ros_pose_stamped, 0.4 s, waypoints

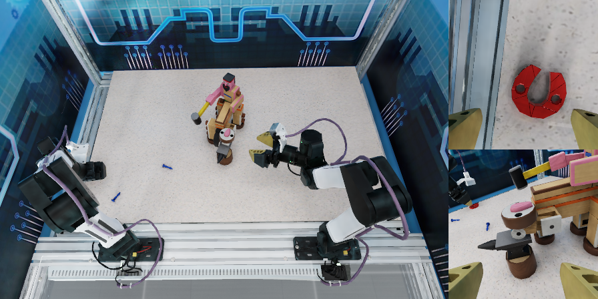R 303 -95 133, 42 89 -18, 87 -45 -22, 64. L 253 487 32, 32 6 -95, 14 -99 -1, 73. Camera -165 -2 933, 49 1 -87, -1 -100 -2
right_pose: {position: {x: 0.3030, y: -0.0948, z: 0.1334}, orientation: {x: -0.689, y: -0.337, z: -0.500, w: 0.402}}
right_gripper: {position: 0.0643}
left_pose: {position: {x: 0.2532, y: 0.4869, z: 0.0325}, orientation: {x: -0.984, y: -0.071, z: -0.163, w: 0.017}}
left_gripper: {position: 0.0734}

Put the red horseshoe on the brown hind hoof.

right_pose: {position: {x: 0.3030, y: -0.0948, z: 0.1332}, orientation: {x: -0.689, y: -0.337, z: -0.501, w: 0.402}}
left_pose: {position: {x: 0.2571, y: 0.4800, z: 0.0335}, orientation: {x: -0.983, y: -0.063, z: -0.172, w: 0.009}}
left_gripper: {position: 0.0739}
